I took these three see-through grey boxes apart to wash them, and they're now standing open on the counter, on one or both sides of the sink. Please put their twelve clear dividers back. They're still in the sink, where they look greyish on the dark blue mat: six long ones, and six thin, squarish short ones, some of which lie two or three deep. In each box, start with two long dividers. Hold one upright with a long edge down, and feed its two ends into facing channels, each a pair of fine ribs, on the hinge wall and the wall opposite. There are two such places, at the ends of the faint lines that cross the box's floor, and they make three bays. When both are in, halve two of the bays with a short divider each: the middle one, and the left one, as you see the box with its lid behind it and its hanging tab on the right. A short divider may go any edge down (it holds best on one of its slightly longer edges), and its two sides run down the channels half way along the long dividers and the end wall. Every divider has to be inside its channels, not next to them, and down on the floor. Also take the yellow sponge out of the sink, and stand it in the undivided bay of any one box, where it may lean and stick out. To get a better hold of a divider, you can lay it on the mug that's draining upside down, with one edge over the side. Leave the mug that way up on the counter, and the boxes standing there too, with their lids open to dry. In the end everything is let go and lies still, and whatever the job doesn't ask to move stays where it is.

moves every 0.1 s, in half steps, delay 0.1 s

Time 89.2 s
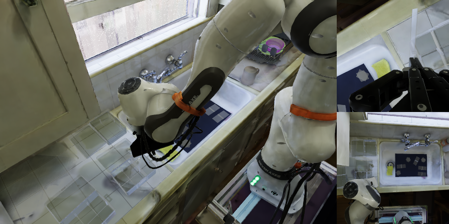C546 R484680367513599503404514474001e568541358

R402524486498512512499
R402528486498512512499
R400528488498512512499
R406534488500512510499
R416536490500512510499
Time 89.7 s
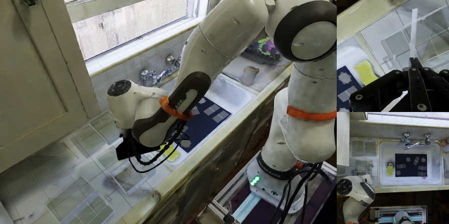C546 R469682363505600501403505476001e560544358

R428538492500512508499
R438536495500512506499
R452528499500510504499
R458528501500510504499
R464528501500510504499
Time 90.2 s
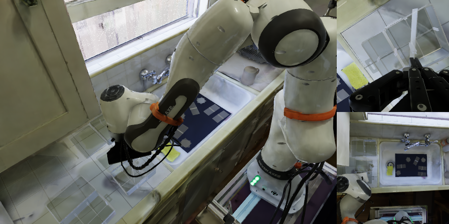C546 R463685361502600500403502477001e555547358

R466532501500510504499
R468534501500510502499
R466536501500510502499
R468532501500510502499
R468528503500510502499
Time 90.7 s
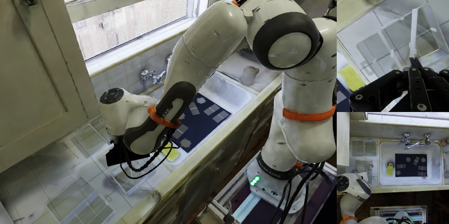C546 R461688361502600500403501477001e553549358

R472522503500510502499
R474518503502510502499
R474516503502510502499
R476516503502510502499
R478516506502506502499
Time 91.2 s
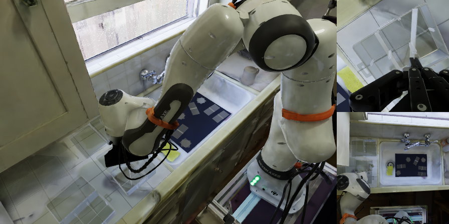C546 R460689360501600500402501479001e551550358

R486514506
R492508506
R498502506
R500496504
R502494504
